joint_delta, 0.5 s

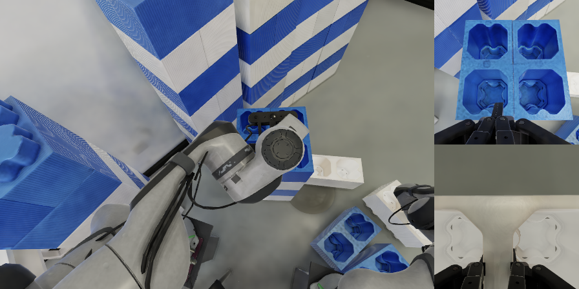R joints -34 95 -4 -69 28 171 -21, 467 -702 183, 12 -8 -99, -66 -75 -2, 28. L joints 6 -36 -51 -150 -11 139 -52, 361 31 820, 41 11 -91, 26 -96 1, 0. Camera 69 -1 1468, 36 28 -89, 32 -93 -16

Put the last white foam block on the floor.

R506530486542475483526472 L500500500500500500500501
